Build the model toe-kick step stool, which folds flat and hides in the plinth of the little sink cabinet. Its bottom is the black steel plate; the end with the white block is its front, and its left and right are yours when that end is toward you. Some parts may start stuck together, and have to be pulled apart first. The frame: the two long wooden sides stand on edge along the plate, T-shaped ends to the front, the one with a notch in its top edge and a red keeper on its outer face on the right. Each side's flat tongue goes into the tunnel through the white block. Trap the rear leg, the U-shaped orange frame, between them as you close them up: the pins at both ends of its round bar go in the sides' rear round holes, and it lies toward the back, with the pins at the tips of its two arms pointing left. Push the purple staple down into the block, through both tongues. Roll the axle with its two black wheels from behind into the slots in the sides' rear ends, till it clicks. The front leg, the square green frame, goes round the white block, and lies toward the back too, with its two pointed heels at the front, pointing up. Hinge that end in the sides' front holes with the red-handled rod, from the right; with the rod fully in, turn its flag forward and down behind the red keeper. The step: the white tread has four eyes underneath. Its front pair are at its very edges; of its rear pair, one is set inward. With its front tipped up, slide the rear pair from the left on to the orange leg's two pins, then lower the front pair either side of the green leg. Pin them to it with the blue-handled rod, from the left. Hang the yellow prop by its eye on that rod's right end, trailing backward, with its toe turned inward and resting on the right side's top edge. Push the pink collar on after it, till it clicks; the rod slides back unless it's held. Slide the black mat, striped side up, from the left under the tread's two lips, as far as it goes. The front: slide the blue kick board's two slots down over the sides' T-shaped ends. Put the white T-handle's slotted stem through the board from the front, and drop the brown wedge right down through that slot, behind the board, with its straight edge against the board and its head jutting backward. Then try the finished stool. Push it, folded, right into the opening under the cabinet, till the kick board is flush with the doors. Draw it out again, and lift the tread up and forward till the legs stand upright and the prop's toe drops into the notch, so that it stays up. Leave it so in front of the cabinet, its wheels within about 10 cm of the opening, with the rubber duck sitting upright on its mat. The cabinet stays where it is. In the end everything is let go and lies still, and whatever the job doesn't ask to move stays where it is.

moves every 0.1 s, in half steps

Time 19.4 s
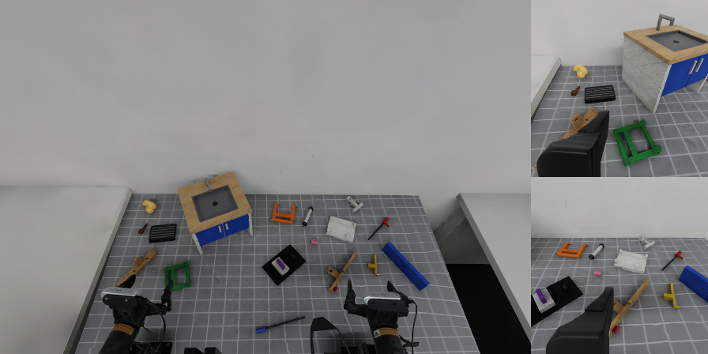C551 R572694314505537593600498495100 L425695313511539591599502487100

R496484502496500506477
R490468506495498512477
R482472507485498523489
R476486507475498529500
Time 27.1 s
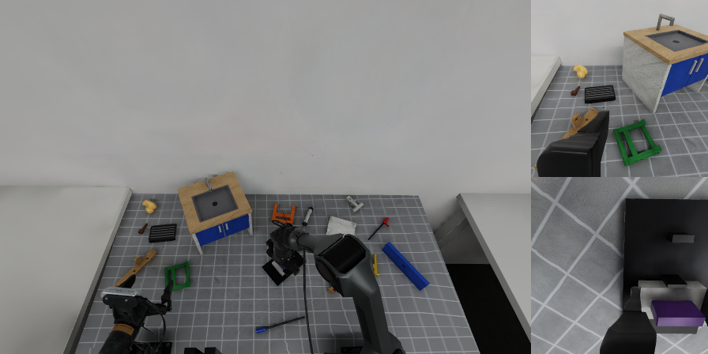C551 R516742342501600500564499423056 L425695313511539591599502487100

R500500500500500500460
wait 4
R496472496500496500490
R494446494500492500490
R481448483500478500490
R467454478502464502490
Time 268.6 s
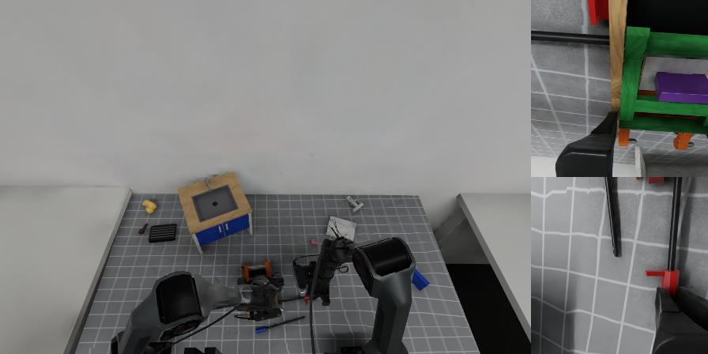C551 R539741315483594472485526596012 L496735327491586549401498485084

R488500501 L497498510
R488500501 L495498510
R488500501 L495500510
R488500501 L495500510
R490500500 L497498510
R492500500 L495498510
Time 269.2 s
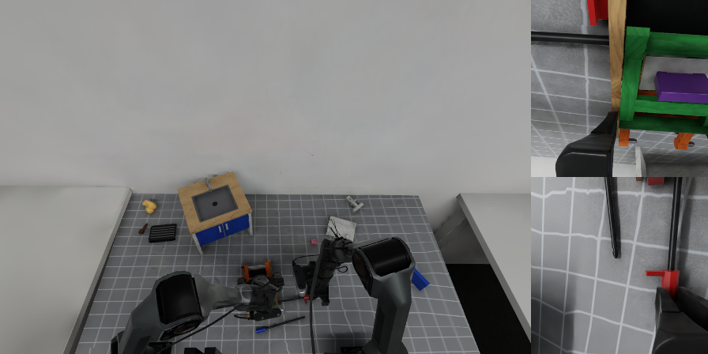C551 R538741315483595472485525596012 L496735327491586549401498485084

R492500500 L495500510
R494500500 L495500510
R496500500 L495500510
L495500510
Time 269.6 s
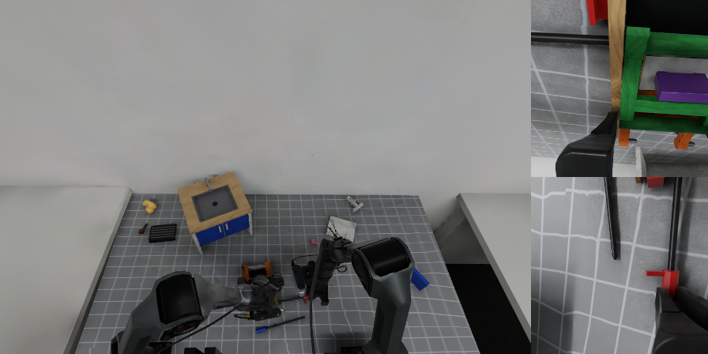C551 R538741315483595472484525595012 L496735327491586549401498485084

L495500510
L495500510
L495500510
L498500504
L500500500500500500490
L500500500500500500514
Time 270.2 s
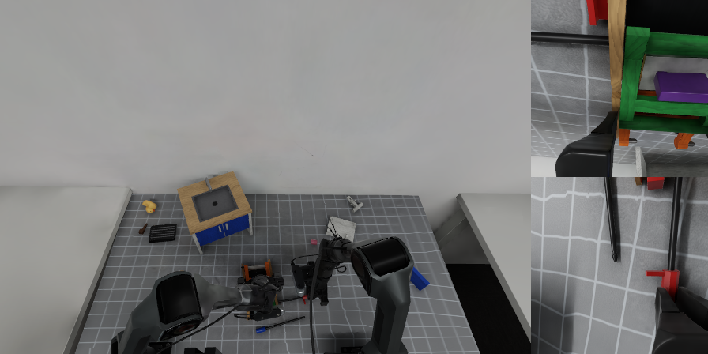C551 R537742315483594472484525595012 L496735327491586549401498485084

L502500502500500500513
L500500502500500500511
R506498502
R506498502
R506498502
R506500502
R504500502
L494474496500500498500
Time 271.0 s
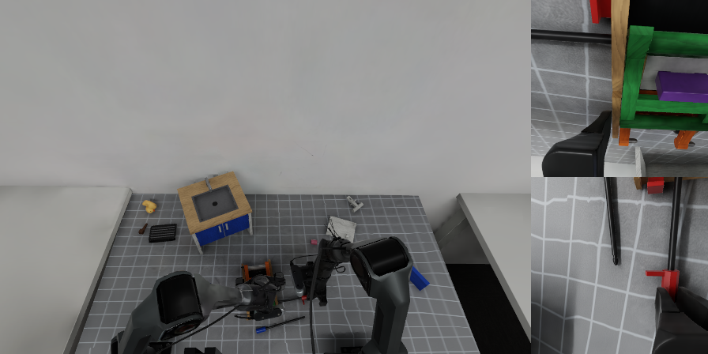C551 R536741315482594472484526595012 L496735327491586549401498485096

L490448493500498498500
L477450483493488486500
L467456480489478475500
L463470478484470469500
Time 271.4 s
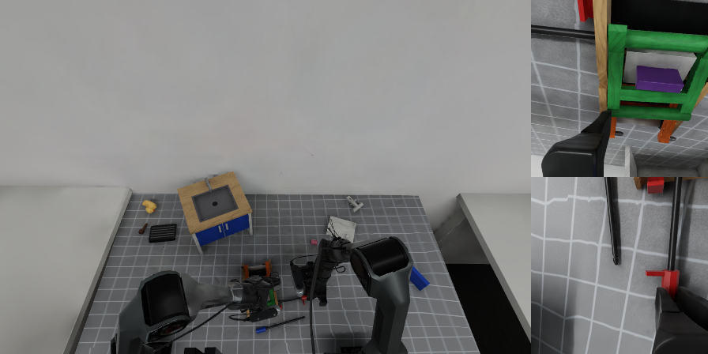C551 R537741314482594472484526595012 L492732324492590544402502479096

L467480478484466465500
L473482477486464461500
L475482477486462461500
L479482481488462461460
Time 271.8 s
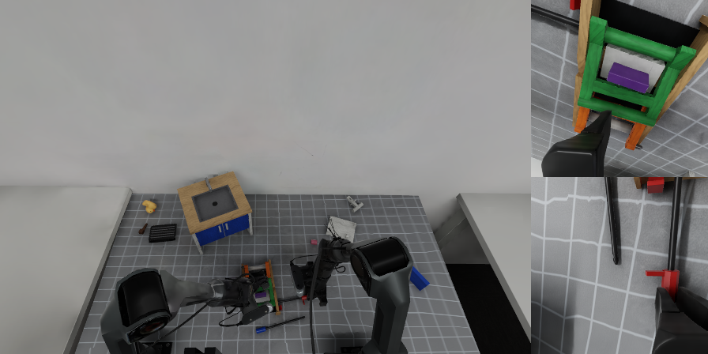C551 R537741315483594472484526595012 L485732320500594534409514460088

L481480483488462461460
L483482487490460462460
L485482489492460462469
L490484493492460462482
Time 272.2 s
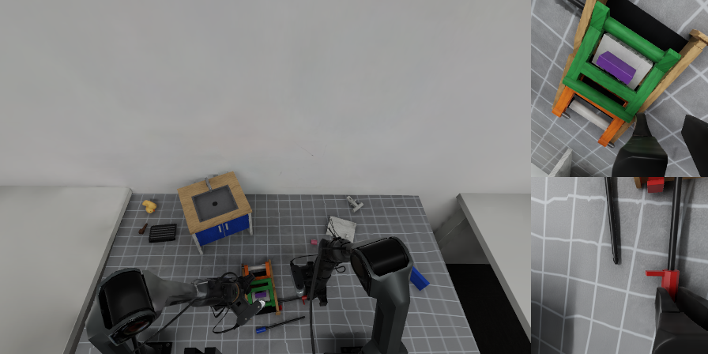C551 R537741315483594472484526595012 L480733316510596528423525441033

L494484494492460462495
L498486498492460462500
L500486500492460462500
L502486502492462462500
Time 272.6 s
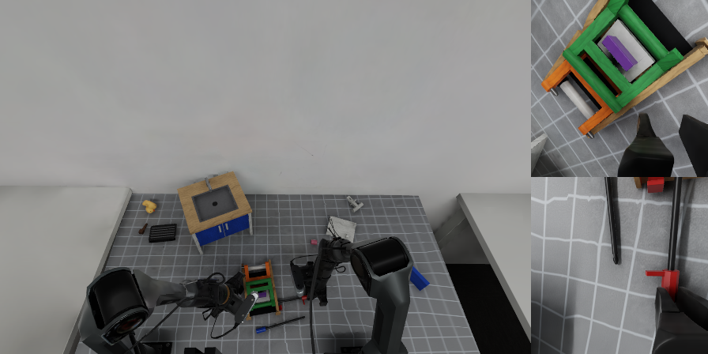C551 R537741315483594472484526595012 L478735315520595525444532424031

L504486502490464464500
L508488500490464464500
L510488500488464465500
L512490497486462465500
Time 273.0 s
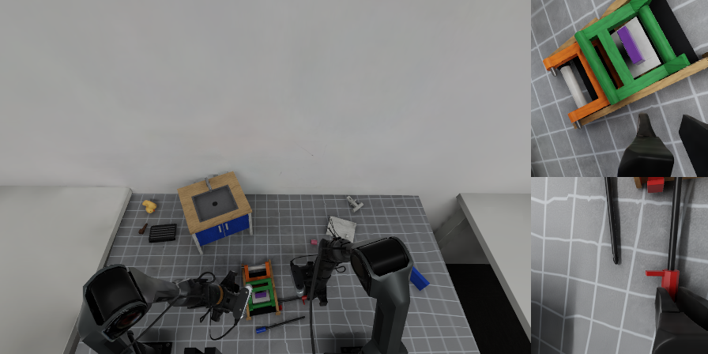C551 R537741315483594472484526595012 L478735313531593522465532412031

L512492497484464465500
L514494493480464467500
L513496487476466467500
L515496483474470469500
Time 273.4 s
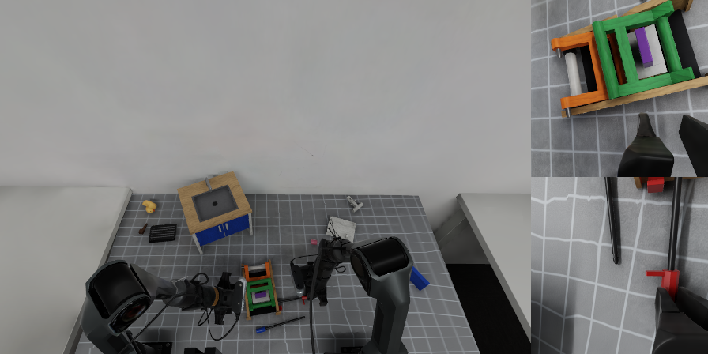C551 R537741315483594472484526595012 L479737312541589519489525404031

L513494479472472469500
R492500498498500500490 L515492477470472469500
R484500499 L515490475470472469500
R478500497496500498490 L517502479473476473500
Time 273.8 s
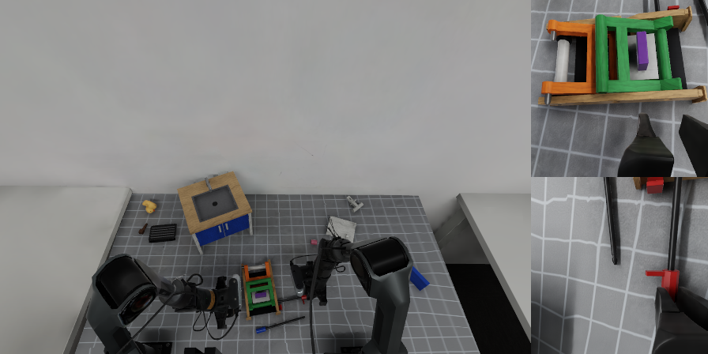C551 R536741315483594472484526595012 L480738308551585512508509401031

R474500495 L519516481475480477500
R472500493 L526520491485488485500
R470502494494500500490 L530518501494492490500
R468502492484500499490 L522504509500494494500
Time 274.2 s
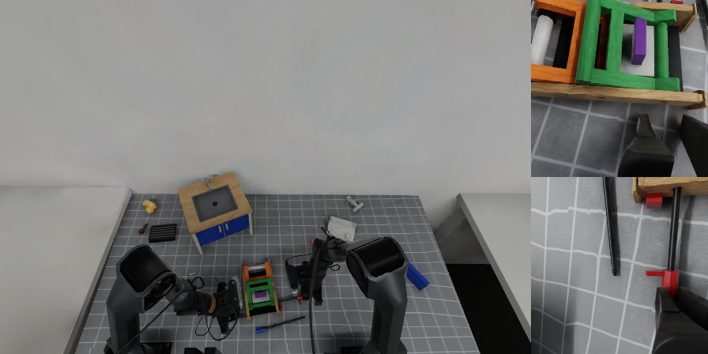C551 R533741314484594470483527595012 L482743305555583507515498401031

R463502490474500497490 L521492511504498494500
R500500500500500500490 L500500500500500500500
R500500500500500500490 L500500500500500500500
hold
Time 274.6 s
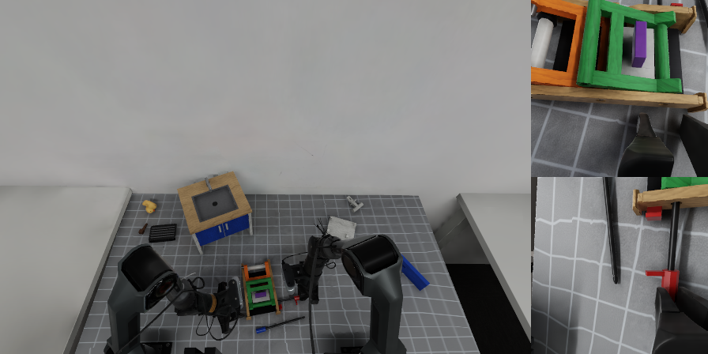C551 R531741314484593466484531594012 L482743305556583507516498401031

R496500498
R496502498
R496502498
R496502498
R496502498 L500492502
L504486504
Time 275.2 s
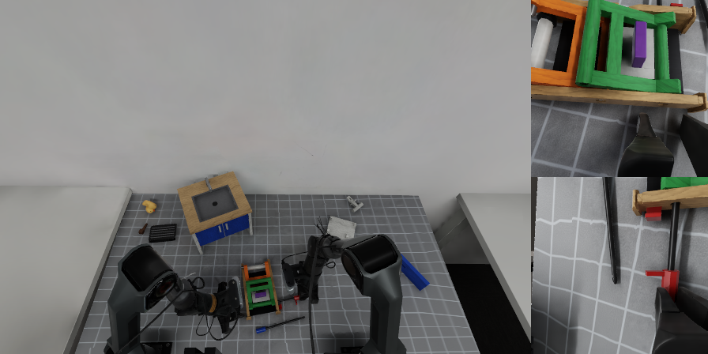C551 R531741314484593466483532593012 L482743305556583507516498401031

R488500497488500499490 L506486508
R480500495478500497490 L512488509
R474500493472500495490 L514488507
R472498491470500494490 L514486507
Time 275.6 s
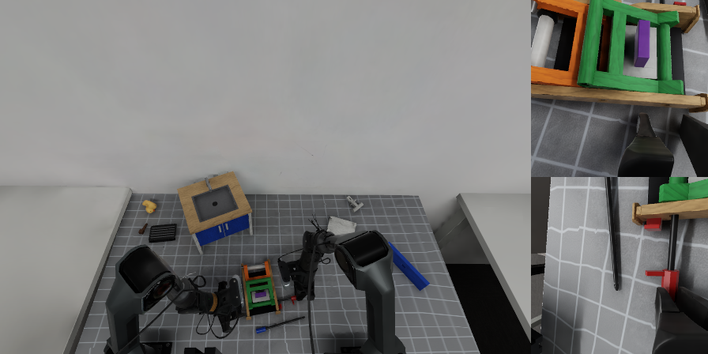C551 R528741314486588455483543589012 L482743306554584506517497401031

R474498491472500493490 L512486505
R476498491476500493490 L512488505
R480498491480500495490 L512488505
R482498491482500495490 L510486505
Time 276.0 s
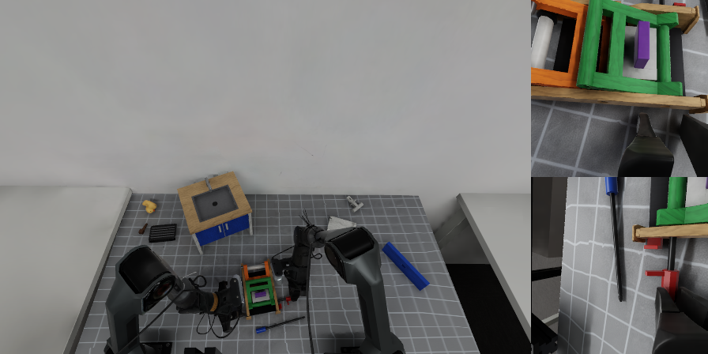C551 R524741313488582443485555582012 L483742306554584506517497401031

R484500493482500495490 L510488503
R482500491480500495490 L508490504
R486500493484502497490 L506494502
R492500492490502499490 L504496502
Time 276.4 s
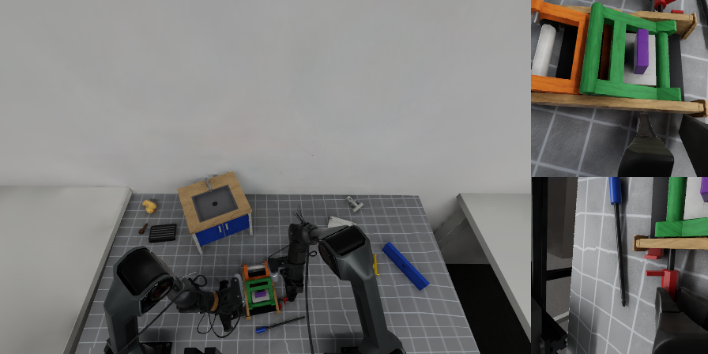C551 R522741313490576436486563577012 L483741306555583507516498401031

R494500494
R496500494
R496500494
R496500494
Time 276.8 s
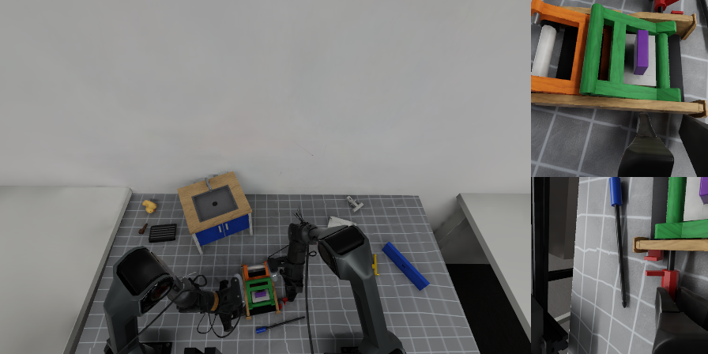C551 R521741313490576435486563576012 L484741306555583507516498401031

R498500494
R498500496
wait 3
R496500496
R492500496
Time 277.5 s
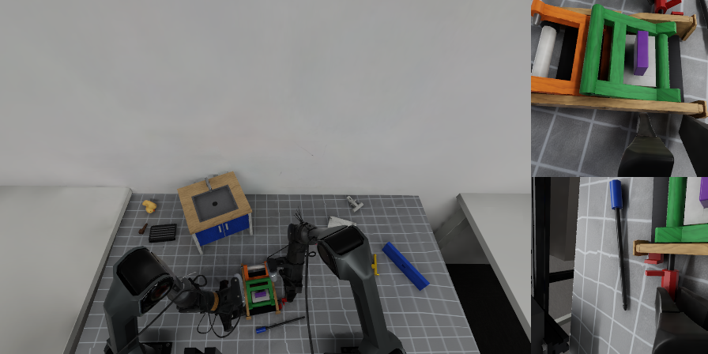C551 R520741312489575435487564576012 L484741306555583507516498401031

R488500497
R484500497
R484500497
R484500497
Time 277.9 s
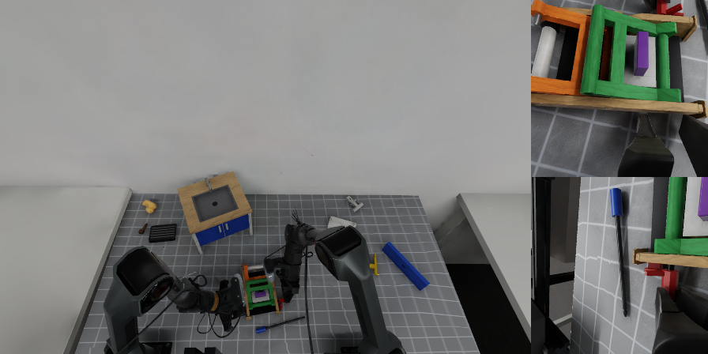C551 R518741312490575435487564576012 L484741306555583507516498401031

R484500497
R484500497
R484500497
R484500497
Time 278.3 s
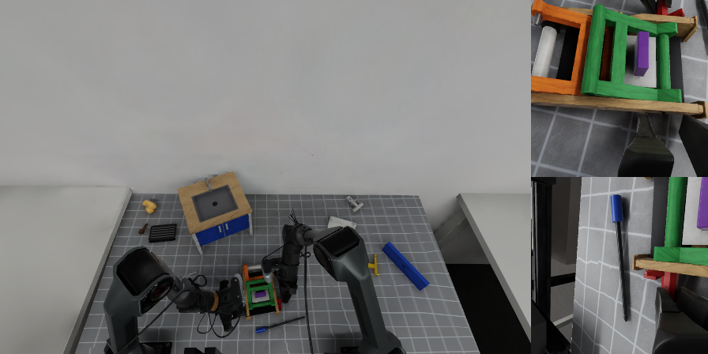C551 R517741311490575435487564576012 L484741306555583507516498401031

R484500497
R484502499
R486502499
R486502499
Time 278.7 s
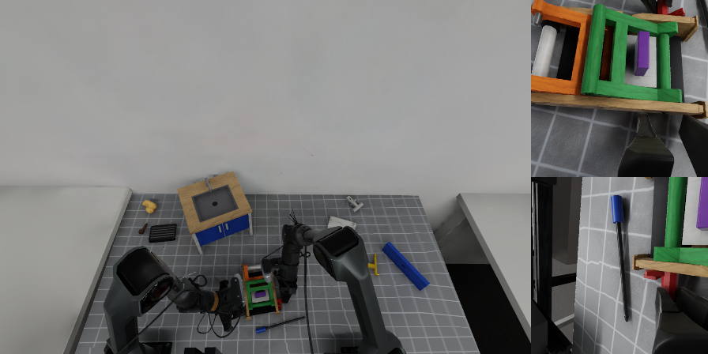C551 R517741311490575434488565575012 L484741306555583507516498401031

R490502499
R494502500
R494502500
R494502500
R494502500
R492502500
R494502500
R494500500
R494502500
R494502500
R496500500
R496500500
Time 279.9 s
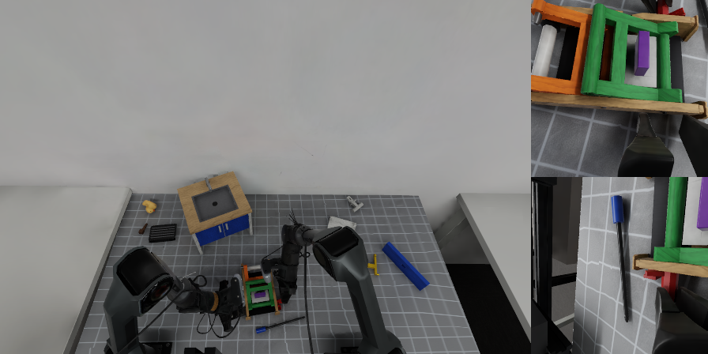C551 R516741311490575434487565575012 L483741306555583507516498401031

R496502500
R496500500
R496500500
R496500500
R496502500
R496502502512500503490
R496502502524500505490
R496502502532500506490
R494504504536500506490
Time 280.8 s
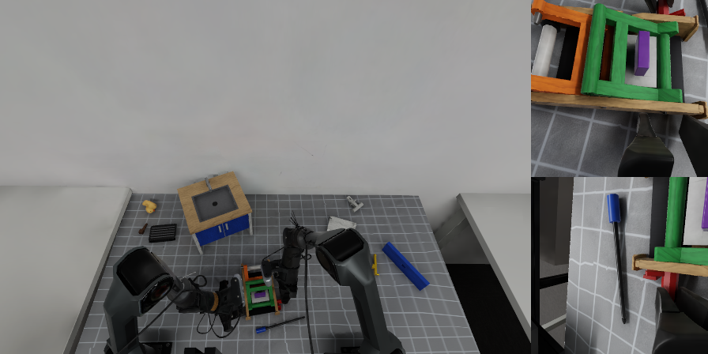C551 R516741311489582443486555582012 L483741306555583507516498401031

R494504504536500506490
R494504504536500508490
R494504504536500508490
R494502504536500508490
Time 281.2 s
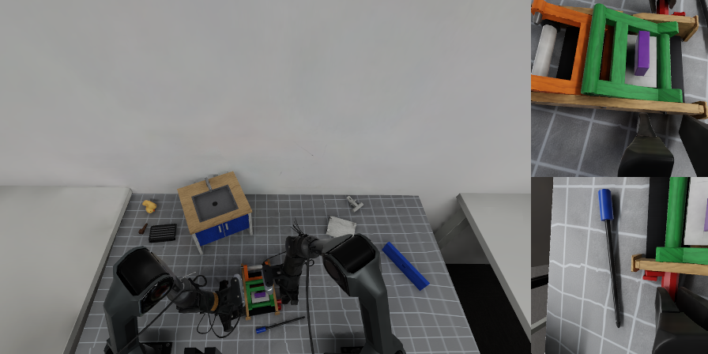C551 R516741311486591460485538591012 L483741306555583507516498401031

R494502504534500508490
R494502504534500508490
R492502506534498508490
R492502506536498508490
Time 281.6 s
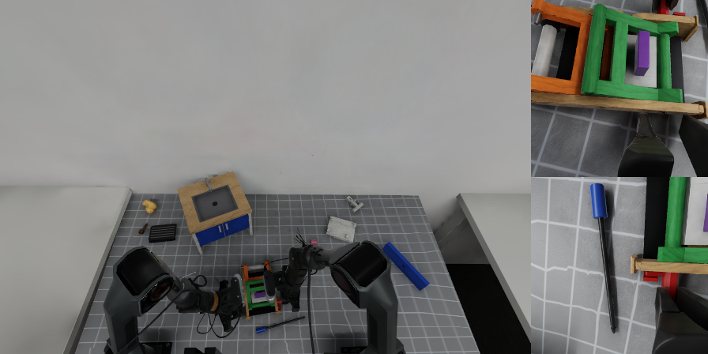C551 R516741312483596478484519597012 L483741306555583507516498401031

R492502504536498508490
R492500504536498506490
R492500504534498506490
R492500504534498506490
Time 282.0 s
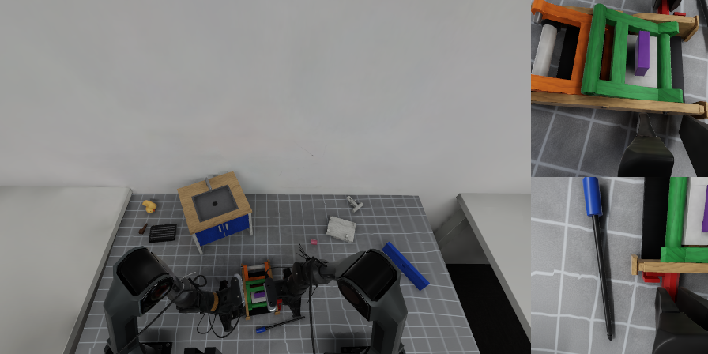C551 R516741312480598497484500599012 L483741306555583507516498401031

R492500504524498505490
R492500504514498503490
R492500502506498502490
R492500502
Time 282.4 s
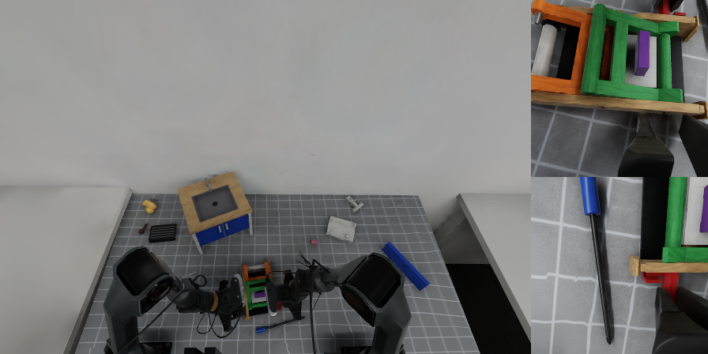C551 R516741312478598504484493598012 L483741306555583507516498401031

R492500502
R492500502
R492500502
R492500502
R492500502
R492500502
R492500502
R492500502
R492500502
R492500502
R492500502
R494500502 L490482499
R494500500500498500490 L480464495
R496502500500498500514 L488440505506502492500
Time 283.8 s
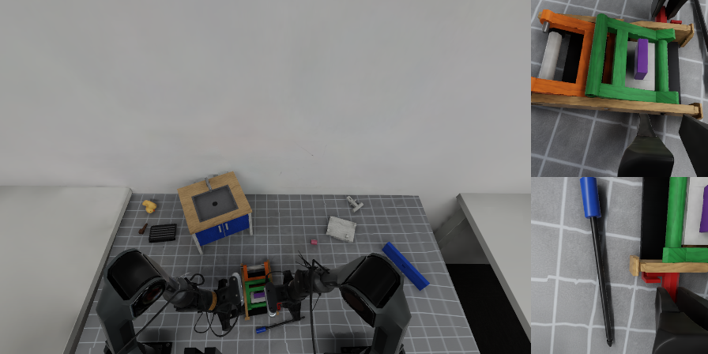C551 R515741311478597504484492598013 L483737307557582508515499401031

R498502502500498500514 L499428514513504485500
R500500504500498500510 L495444512511504489500
R506500510 L493450514514502491500
R507498512 L495446518515502489500
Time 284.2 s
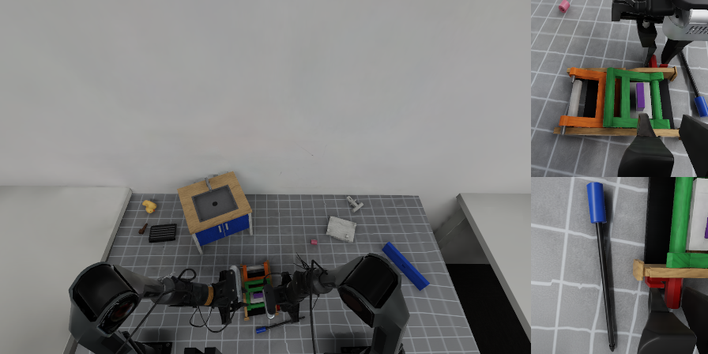C551 R514742311478597503482492598025 L487724310567573512510507401031

R506498510 L495454516516502491500
R508484508 L495448518517502489500
R510472503 L495442518519504487500
R510468500 L493452516517502489500
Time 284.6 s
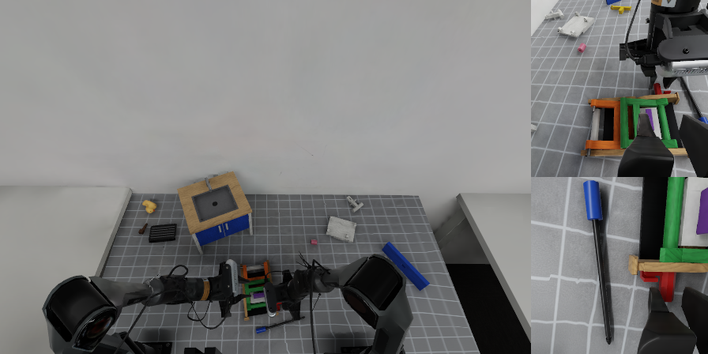C551 R515740312478597504482492598025 L489712313576563518508518402031

R510462500 L493448514519504489540
R512460497 L491442512523504489540
R510464498 L489452511522502493540
R509476518500504498540 L488448509524504493534
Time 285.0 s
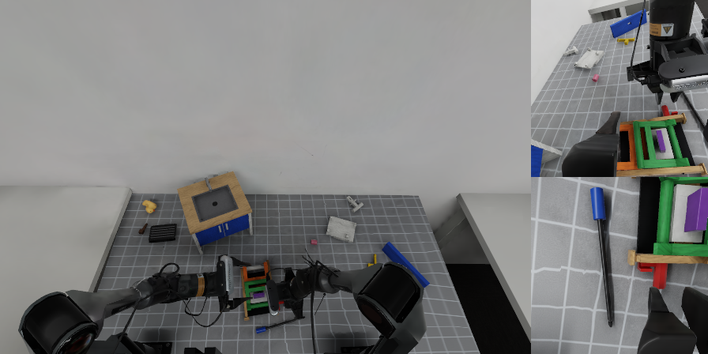C551 R516734311478597504482492598032 L491700315583551522506531405086

R506486538498506498540 L486442509526504491521
R506490538500508498540 L484454507522502493507
R512494549498508498540 L484458503522502495500
R519498563496510496527 L482456503522502497500
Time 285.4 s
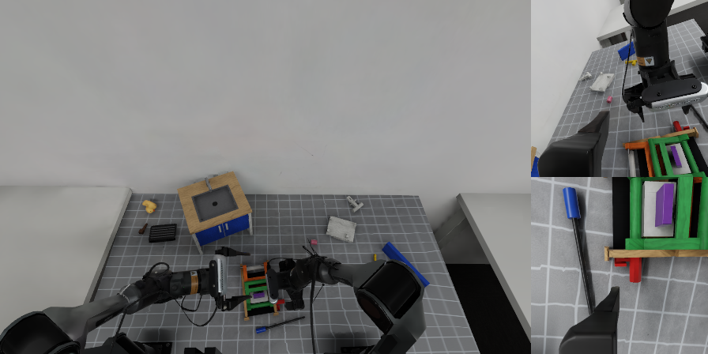C551 R517732319478597505487492599094 L490689315588540524505544410099

R522498573496512496510 L482456503522500495500
R530496575498510494500 L482454499524500495500
R536496574498510494500 L480454497524500495500
R538498570496510494500 L480458497524500497500
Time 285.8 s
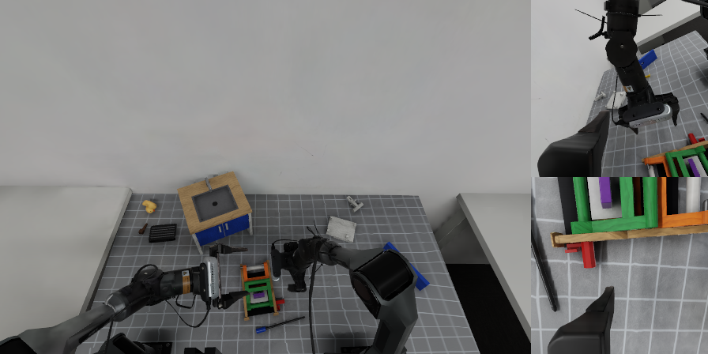C551 R521732333480598506494493600099 L489678313592530526505557418099

R543498568496510494500 L480460493524502499500
R549498566496510494500 L478460491526502499500
R551498562496510494500 L478462491526500499500
R557498559496510494500 L477464489526500499500
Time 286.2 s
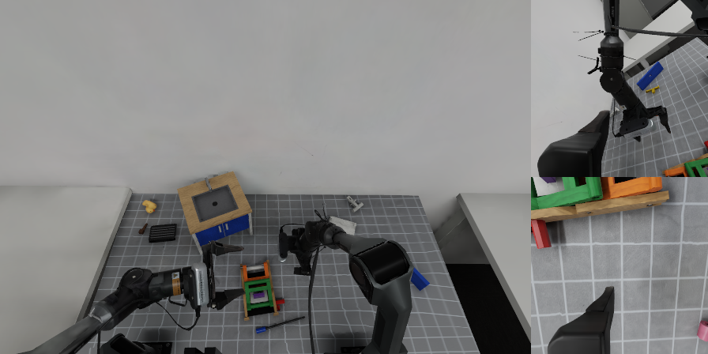C551 R528731345483598505501495600099 L487668310594521526504570429099

R561498559496510494500 L477466487526498499500
R561498555496510492500 L479468487524498499500
R565498553496510492500 L479472485526498501500
R569498551496510492500 L477472485526498501500
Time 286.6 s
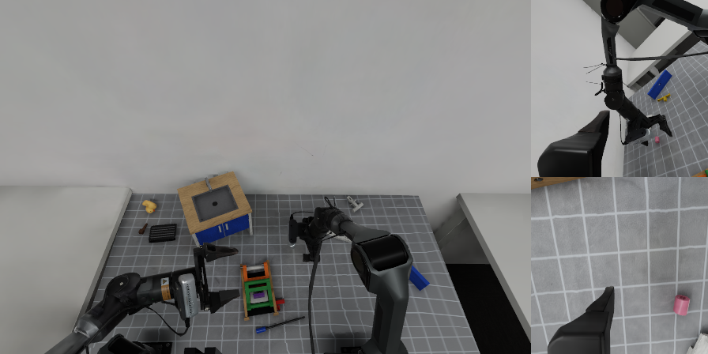C551 R537731355486599505507496600099 L485660305596513524504581442099

R568498547496510494500 L479476485526498501500
R572496542496510494500 L479478483526496503500
R576496540496510492500 L479480481526496503500
R576498536496510492500 L479482483524496503500
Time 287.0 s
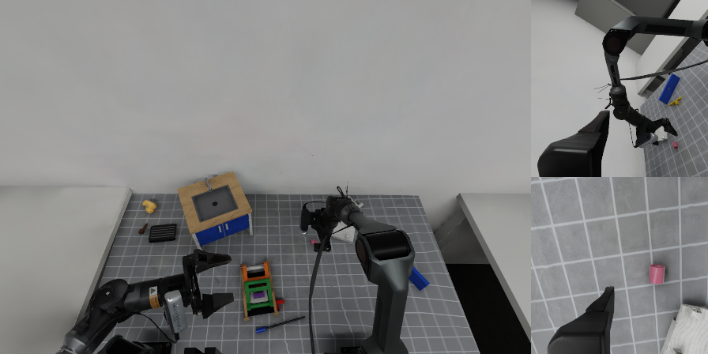C551 R549731364489599505514497599099 L483653299597508523503590457099

R580498532496510492500 L486494497514494503500
R582498530496512492500 L490504508504492504500
R579496528496510492500 L493510518498490504500
R583496524496512492500 L493514522496488502500
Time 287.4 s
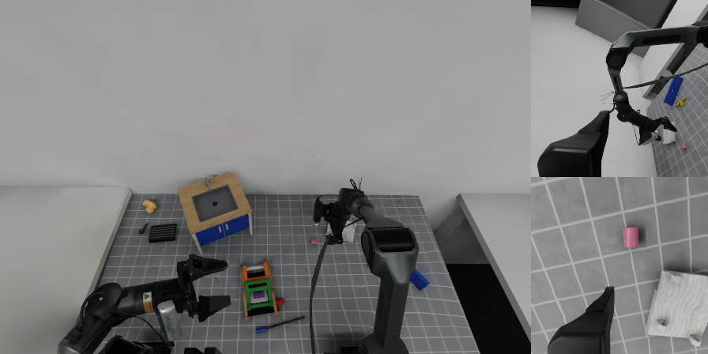C551 R561730370493600504521497598099 L482651297598506521502593463099

R583496520494512494500 L493514522496488502500
R581498516494510494500 L493514522494488502500
R557498509496506496500 L493512520494490502500
R548498504496504496500 L495512516494492500500
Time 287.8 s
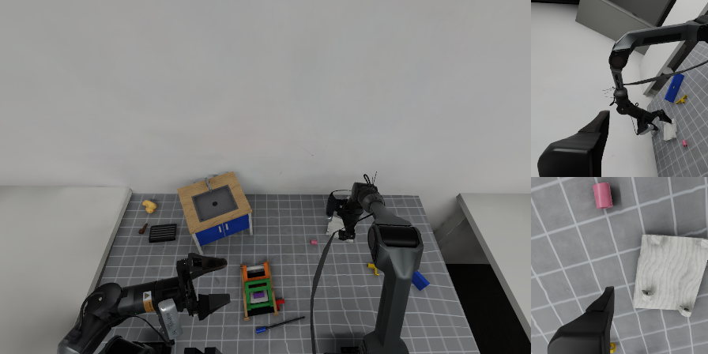C551 R573730374496600503527499596099 L481651298597507524502593463099

R542498502496504496500 L497510510496494500500
R542498500496504496500 L500506504
R538498500496504496500
R532498498496504496500
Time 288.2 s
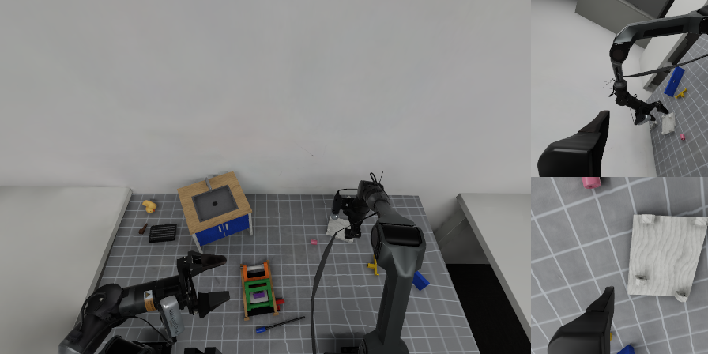C551 R578730375497600501529499596099 L481653300596508527503592462099

R526498499 L502498496
R524498497 L502498496
R524498497498504498500
R524498499
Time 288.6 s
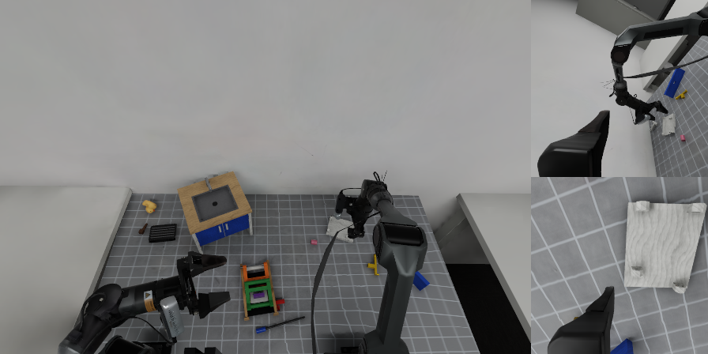C551 R582730375498600501531500595099 L481653300596508527503592462099

R522498499
R516498497
R510498496
R508498496
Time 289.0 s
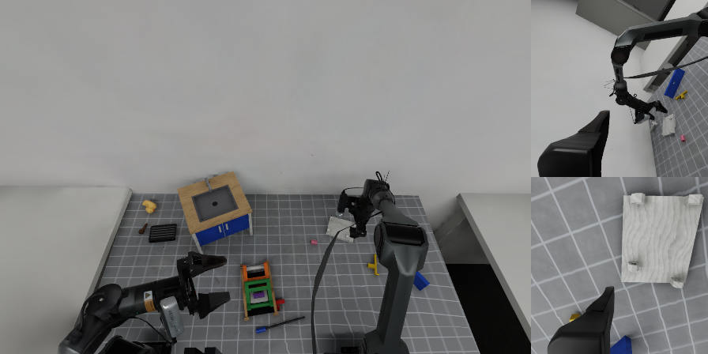C551 R583730375498600501532500595099 L481653300596508526503592462099

R506498496
R506498496
R504498498
hold
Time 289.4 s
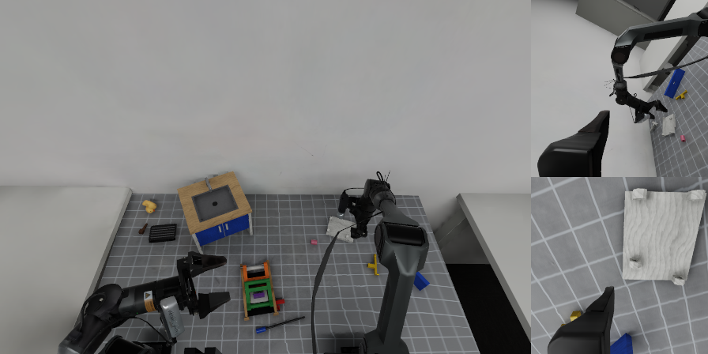C551 R584730375499600500531500595099 L481653300596508526503592462099

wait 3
R496520502500502498500
R492536504
R490536504
R490540504
R490538502
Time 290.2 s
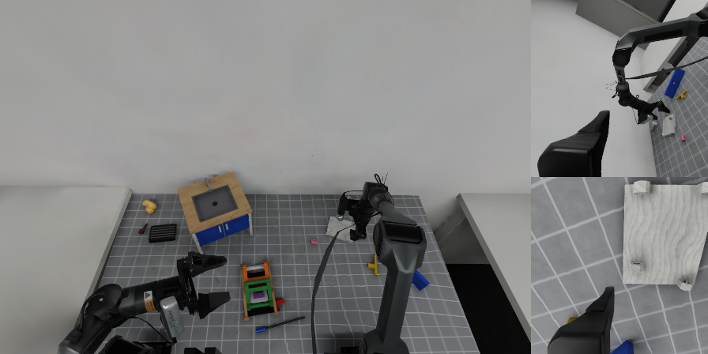C551 R584735375500600499532501595099 L481653300596508526503592462099

R490534500
R492532500
R492528500
R492526500
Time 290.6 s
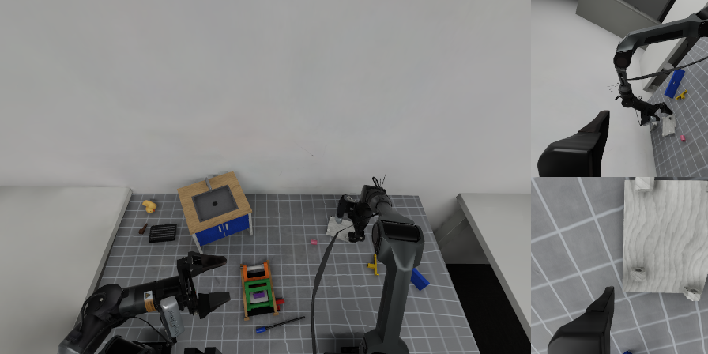C551 R584739375500600499532501595099 L481653300596508526503592462099

R492526498
R492526500
R490526500
R490522500
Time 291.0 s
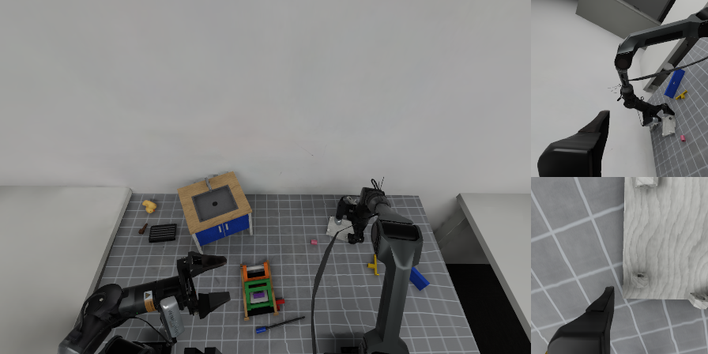C551 R584742375500600499532501595099 L481653300596508526503592462099

R490516499
R492510498
R492508498
R492508500
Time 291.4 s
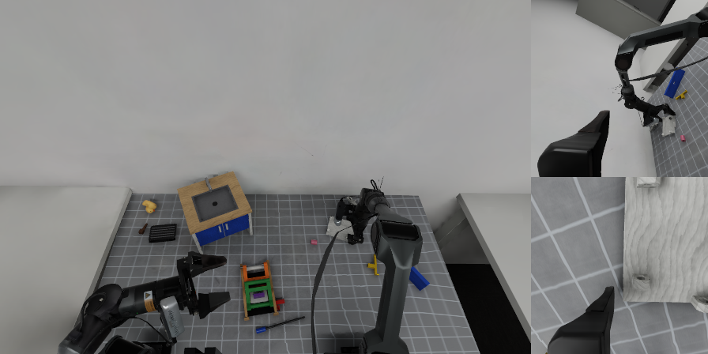C551 R584742375500600499532501595099 L481653300596508526503592462099

R492508500
R492506498
R494504498500500498460
R496502500500500498460
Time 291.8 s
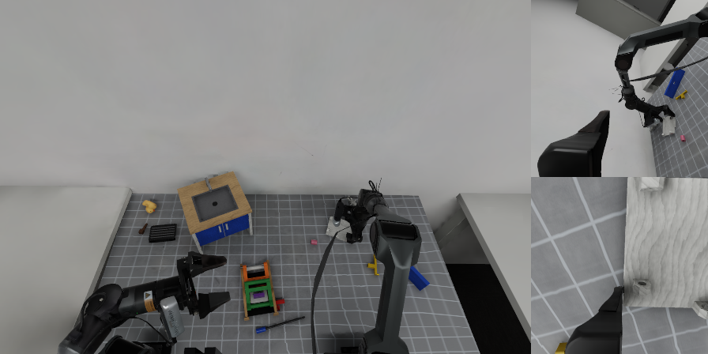C551 R583743375500600499532501595084 L481653300596508526503592462099

R500500500500500500460
R500500500500500500460
R500500500500500500460
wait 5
R500474502502500498490
R500448504
